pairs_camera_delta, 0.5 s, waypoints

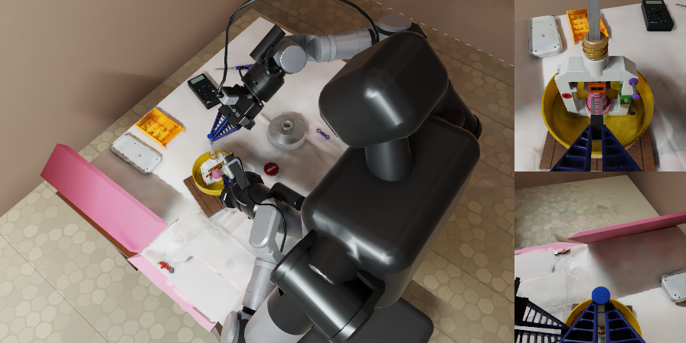R -117 -89 1084, -69 70 17, -61 -69 39, 8. L -86 21 1170, -52 -35 78, 80 -53 30, 11. Camera 1153, -1 -50 -86

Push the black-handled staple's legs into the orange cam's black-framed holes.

R: position x=+0 y=+6 z=+10 grip=-8 | L: position x=+0 y=+0 z=+0 grip=-11
